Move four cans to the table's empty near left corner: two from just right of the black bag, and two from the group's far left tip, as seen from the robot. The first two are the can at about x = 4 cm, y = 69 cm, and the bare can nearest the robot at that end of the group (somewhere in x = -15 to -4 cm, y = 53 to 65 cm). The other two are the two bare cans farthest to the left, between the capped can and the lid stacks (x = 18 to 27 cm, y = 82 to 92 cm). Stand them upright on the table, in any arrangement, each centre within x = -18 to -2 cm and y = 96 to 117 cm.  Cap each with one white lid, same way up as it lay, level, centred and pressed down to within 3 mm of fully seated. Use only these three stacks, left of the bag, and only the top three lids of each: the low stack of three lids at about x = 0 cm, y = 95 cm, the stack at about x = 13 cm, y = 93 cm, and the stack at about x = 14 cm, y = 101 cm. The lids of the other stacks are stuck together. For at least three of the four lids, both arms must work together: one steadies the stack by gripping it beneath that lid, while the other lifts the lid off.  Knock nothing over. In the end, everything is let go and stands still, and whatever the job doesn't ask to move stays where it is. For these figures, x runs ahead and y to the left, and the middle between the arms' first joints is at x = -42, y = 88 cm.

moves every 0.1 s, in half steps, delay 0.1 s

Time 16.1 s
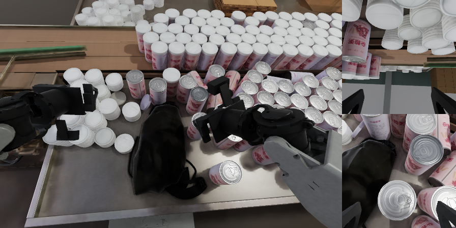C563 R532598299470580552586498551089e619563189 L443593316505566575400503503081e363563201

R513490521494494492500 L557500552478512505500
R509492517494496494500 L555502549480512505500
R501496512494494496500e525458552 L559500552480512503500
R499498510492494496500e527452556 L559502550478514505500e538478599
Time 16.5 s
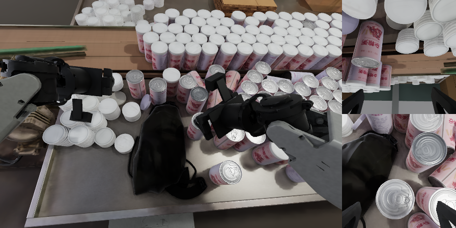C563 R532599300470584545583499556089e626554200 L454593326508577563401501511081e373567216

R511492519494494494500 L555502551478514505500e530464604
R510486527498496494500 L553498555476514507500e531454610
R505492520496496494500e515460549 L552494567475514509500e547452615
R500502508494496496500e515460547 L560490572476514507500e555452616
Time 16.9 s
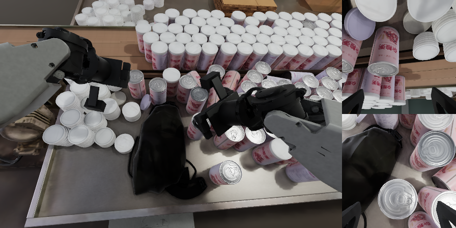C563 R531600300471588539580500560089e629548209 L464595332510586550402500519081e380563231

R505500514496496496500e512464539 L562498564478514505500e554452603
R511492525 L553514549480512505500e547456585
R511492525502500498500 L538518540484508503500e534460566
R503500512e507476522 L522512531490506501500
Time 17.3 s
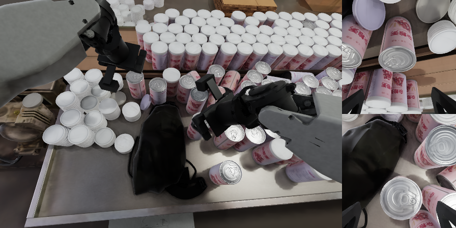C563 R531601301472590534578501563089e631542215 L474596343510592538403500526081e388555248

R502504504e511470525 L511510521494504502500
R505496512 L504520504e493468524
R510486527506502498500 L500526498e481462521
R509492521e507476518 L494522498
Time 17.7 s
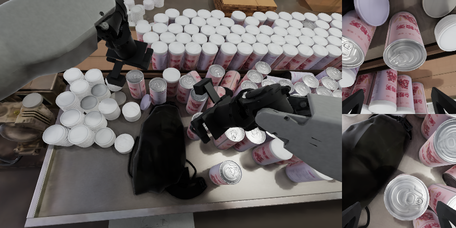C563 R530603299471590532577502564089e632539218 L478599345510594533404500529081e392551254

R506502506e509472519 L485504515
R507498508 L485512509e483468515
R509488523506504500500 L492524500e481460517
R507492520 L490514501
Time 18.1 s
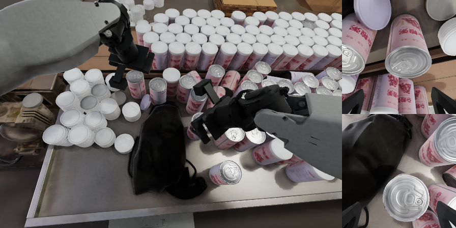C563 R530604299471590532577502564089e633536220 L478602345510594533404500530081e390546257

R506500508e503484514 L487494513
R504500504e503484512 L490502503e492488504
R507490514 L492508498e492490502
R509482525 L492504500
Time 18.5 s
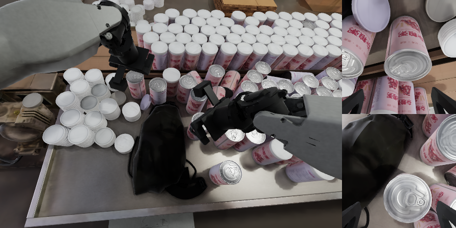C563 R530605298471590531577503564089e633534221 L477602345510594534404499529081e388542258

R505492514 L494506500
R504502502 L496506498
L496506498
L498504498
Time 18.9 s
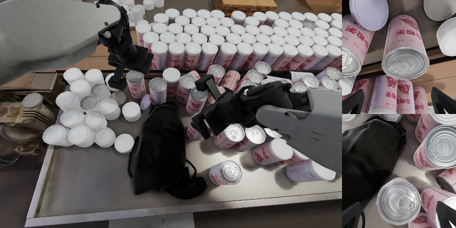C563 R531604301471590534578501563089e633534221 L477602346510594534404500529081e388541259

hold
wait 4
R498516502 L492520500
R496532502 L486538497
R496530500 L484536495e490484503
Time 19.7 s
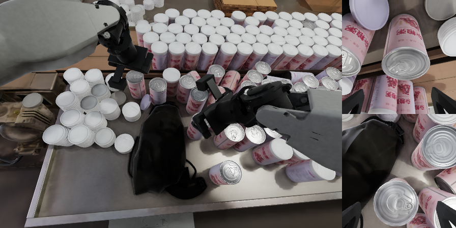C563 R532605302472590535578500562089e633534221 L476603346511593534404501529081e387541259

R490528495e495500514 L488538493e491478509
R492530494e497496516 L494528500
R494524498 L495506518
R499508514 L497508510
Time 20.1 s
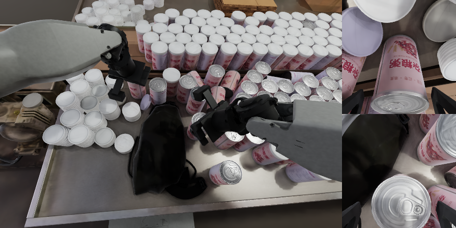C563 R532612300472590532578501563089e632534222 L473613344510594532404500529081e386540259

R493508510 L502514500e501480514
R492512500 L504514500e501476516
R492514498e497494516 L504510502
R494516496e497492516 L505496514
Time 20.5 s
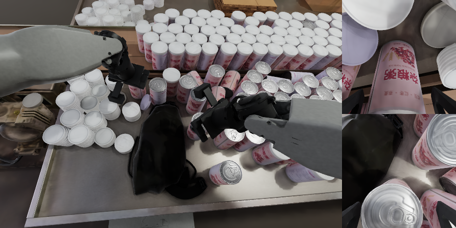C563 R532614302472590534578500562089e632535223 L473617343509594532404500529081e386538260

R498510504 L506508506
R497498514 L506510500
R498500506500500500460 L504504500500500500460
R494502500500498500460 L506498500500500500460
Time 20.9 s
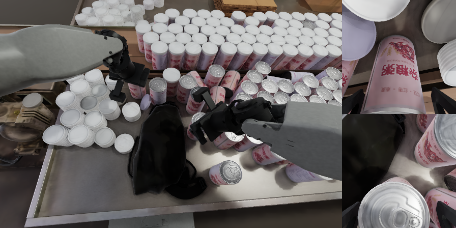C563 R532616301472590534578501562082e632534225 L473617345510594533404500528074e387538260

R494500500500498500460 L504498500500500500460
R496500502500500500460 L504500500500502500460
R496500500500500500460 L504500500500502500460
R496500500500500500460 L502498500500500500460
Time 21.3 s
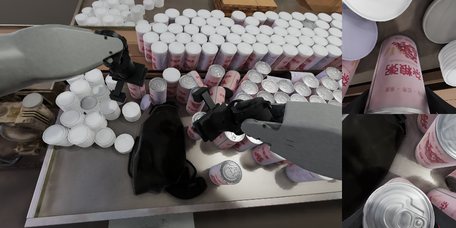C563 R532616301472590534578501563064e632534225 L473617345510594533404500529063e387538260

hold
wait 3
R498476498 L502474500
R498452498 L502448500
R500416502 L500412496
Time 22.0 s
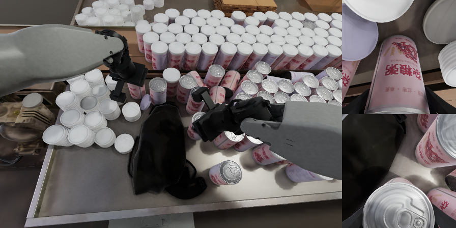C563 R531615300473591532578501562064e632533225 L474617344510594532404501528063e386537260

R499386512 L496374508
R486404505508494498490 L476394493506504500490e448438501
R465436490506488500490 L462432470508510500490e437446484
R450464471502486500490e494488526 L453466447504510500490
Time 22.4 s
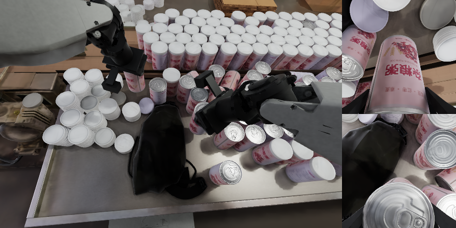C563 R529599301473590533577500564064e634529226 L474599341511594532405500532063e380531260

R436480460498484502490e488494533 L450490437500510500490
R432478470502482502490 L452496437500510500490
R429474482508484502490 L458496435500512500490
R454482493508490502490 L470494458500508500490
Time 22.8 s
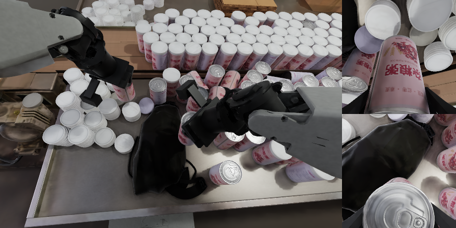C563 R519597292469591528569501572064e632529230 L466599327513594531408500539063e369527253

R453494475502488502490e486496531 L470488466502506500490
R448496469500486502490e482494539 L469488456504508498490
R435484474504484502490 L464492434502512498490
R442474490506488504490 L465498454500506500490
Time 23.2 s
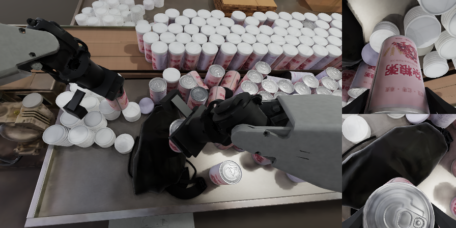C563 R510599285468591524563501578064e628530235 L461598318516594530411501546063e361525247

R447480485506488502490 L462498460500506502490
R447492475502486500490e473494544 L469490454502510500490
R438496466502484502490e467492554 L468488438502512498490
R445484481502486504490e473486548 L467496456500506500490
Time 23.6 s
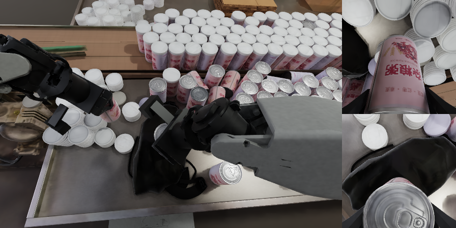C563 R501598280466591522556501583064e623532241 L455598307518594529414501551063e354523239

R443476488506488504490 L463498458500506502490
R443482484506488502490 L467494452502510500490
R436494466502484502490 L468490436502512498490
R448494467498486504490e468502536 L467496454
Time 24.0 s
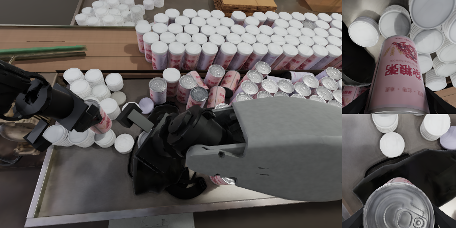C563 R491597276464591521549500587064e617533249 L450598297520594528418500557063e347520230

R450492473500488502490e466500536 L465496458500504500490
R445488479504486502490 L467492452502510500490e470492438
R435486480508484502490 L466490436502512498490e465490424
R449490475502488504490 L467498454
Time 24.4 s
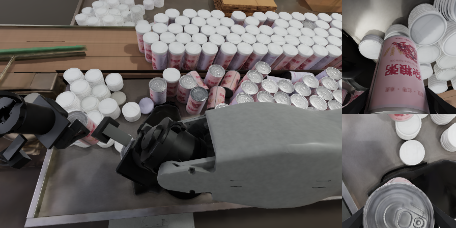C563 R481597270462591517540500591064e610535255 L444597288522593528422500562063e342518220

R452494471500488502490 L465506448498506502490
R448496471500486502490e452504537 L469500442500510500490
R436496466500484502490e441504544 L470488438502512498490
R445486477502488504490 L466494460
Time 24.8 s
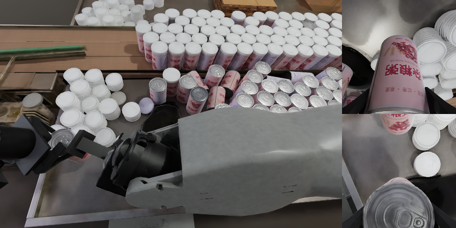C563 R473598263461591512532501595064e602537261 L439599276524594524427501568063e337515209

R447484481504490504490 L464498460502504500490
R445492477504488502490 L469494450502510498490e482482431
R438496468502484500490e436502538 L468492432500512498490e481474417
R448492471500486502490e448494535 L467500446500506502490e486480433
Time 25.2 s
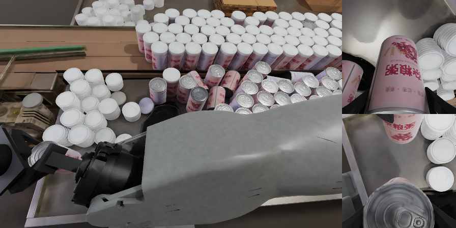C563 R463598258459591510524500597064e592539266 L433597268525593525431500572063e333511199

R451498475500488504490 L464512434496506502490
R449506485504490504490 L466514434498510500490
R443520475502488502490 L466506438502510498490
R456510473500490502490 L470502462
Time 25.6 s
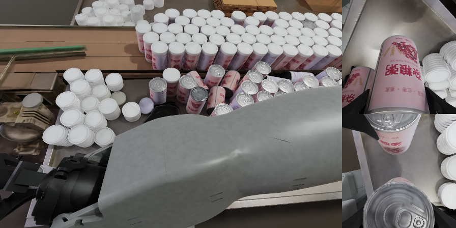C563 R454600253458591507515500599064e583540271 L427600255527594522436501577063e331507187

R473524480500494504490e473506508 L481528479500502500490
R490546493e488510497 L496546492
R496556500 L501554490
R494538504 L499544488
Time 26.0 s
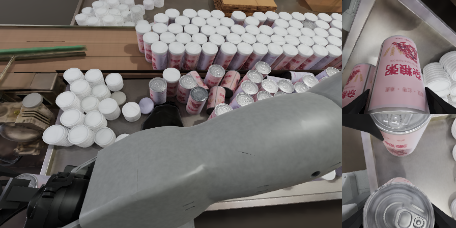C563 R450607249458591504511501599064e577542272 L423606251527594522437500578063e330505183

R490522503 L502534494
R492518494 L504526502
R494516500e503526480 L503522510
R494514502e505528478 L504518506e504518498
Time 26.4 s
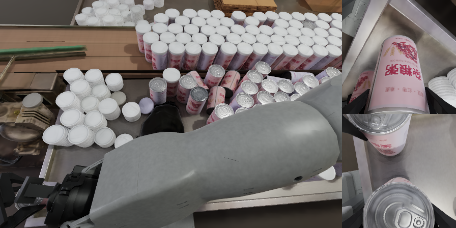C563 R449613250458591505511500599064e576545271 L423614249527594520437501578063e331508184

R496514496 L504514502e504518496
R502512492 L502510500
R500506500 L501520486
R496504508 L503518488
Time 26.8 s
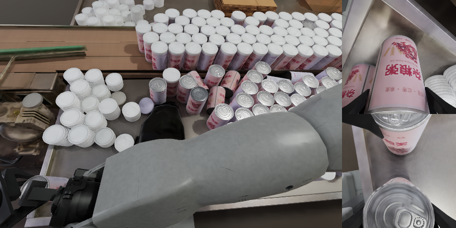C563 R449616248458591504511501599064e576548268 L423617251526594522437500578063e332510185

R496508506e505518484 L504510502
R498510502e507520482 L503506510
R498506498 L502504506
R502504494 L500502504
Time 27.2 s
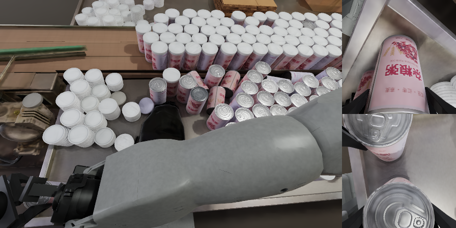C563 R448617250457590506511499599064e576550267 L424619249527594521438501578063e332511186

R504502498
hold
hold
hold
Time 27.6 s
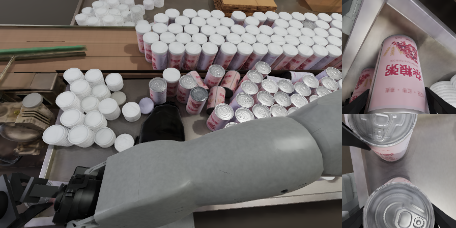C563 R448617250457590505511500599064e576550267 L424619249528594521438501578063e332511186

hold
hold
R500500498500498500514 L500500500500502500514
R500500498500498500514 L500500500500502500514
R500500500500498500513 L498500500500500502514
